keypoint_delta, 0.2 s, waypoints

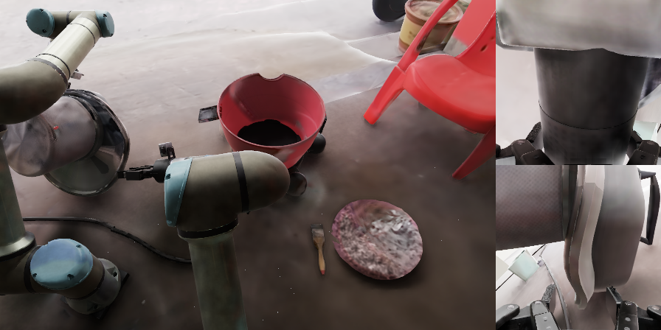R -386 835 572, -97 23 11, 24 68 70, 57. L -701 765 801, -41 68 -61, -20 -72 -67, 82. Camera 975, 0 81 59, 100 0 0

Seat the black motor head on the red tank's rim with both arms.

R500500500498497497500503503 L500500500499497497501503503
